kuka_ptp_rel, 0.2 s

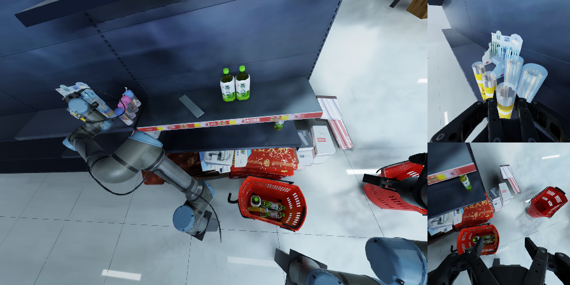R joints -74 -55 -112 -79 83 15, 373 -367 1023, 45 -1 -89, -1 -100 0, 87. L joints -12 -118 -66 -29 87 3, 328 1127 1070, 25 82 -52, 96 -29 -1, 34. Camera 71 4 1596, 42 35 -84, 38 -90 -19

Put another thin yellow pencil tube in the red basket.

R: GRIP(87.5)
L: PTP_REL {A1 -0.01, A2 0.06, A3 0.15, A4 -0.22, A5 0.02, A6 0.02}
L: GRIP(14.7)
